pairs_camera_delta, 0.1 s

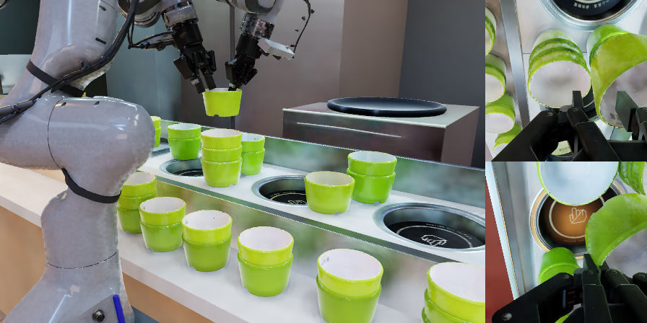R -29 -202 1176, -36 88 32, -58 6 -81, 6. L -99 -201 1090, 34 93 16, 59 -34 73, 40. Camera 345, 0 -96 -27

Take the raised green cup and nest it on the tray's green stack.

R: position x=+0 y=+0 z=+0 rotation rx=+0.1 ry=+0.1 rz=+0.0 grip=-6 | L: position x=+10 y=+14 z=+2 rotation rx=+0.5 ry=-0.1 rz=-1.1 grip=-1
